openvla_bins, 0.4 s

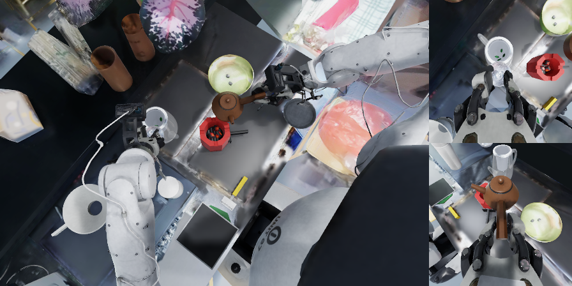R 128 -143 758, -85 27 45, -17 -95 24, 22. L -190 -27 713, -6 -44 90, 100 -8 2, 20. Camera 885, 0 -24 -97

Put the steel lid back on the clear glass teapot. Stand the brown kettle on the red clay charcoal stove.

121 140 127 128 128 128 0 126 111 133 128 128 127 0
